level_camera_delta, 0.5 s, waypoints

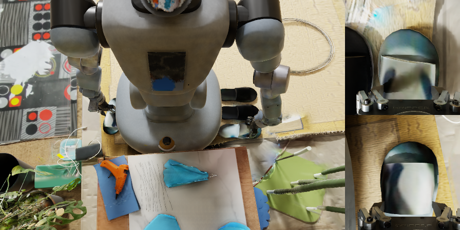R -355 1419 450, 17 97 -17, -98 18 5, 78. L 447 1410 362, -13 99 1, 1 1 -100, 78. Camera 1441, 1 95 31, 100 -1 0

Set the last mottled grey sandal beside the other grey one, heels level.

R497498501500502502456 L501500499500500500460
